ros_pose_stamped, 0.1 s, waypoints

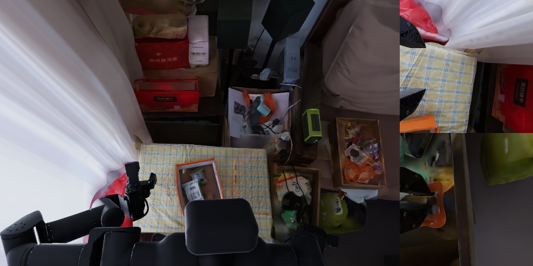R 100 -443 -148, -1 -6 -100, -97 25 0, 22. L 308 269 138, 56 4 -82, 16 -99 6, 64. Camera 36 45 1410, 35 0 -94, 4 -100 1
right_pose: {position: {x: 0.1001, y: -0.4429, z: -0.1477}, orientation: {x: 0.611, y: -0.791, z: 0.019, w: 0.024}}
right_gripper: {position: 0.0219}
left_pose: {position: {x: 0.3079, y: 0.2689, z: 0.1375}, orientation: {x: 0.952, y: 0.084, z: 0.296, w: 0.004}}
left_gripper: {position: 0.0645}

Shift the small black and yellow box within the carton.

right_pose: {position: {x: 0.1224, y: -0.3877, z: -0.1280}, orientation: {x: 0.610, y: -0.792, z: -0.012, w: -0.016}}
right_gripper: {position: 0.0000}
left_pose: {position: {x: 0.3082, y: 0.2685, z: 0.1375}, orientation: {x: 0.953, y: 0.085, z: 0.292, w: 0.007}}
left_gripper: {position: 0.0653}
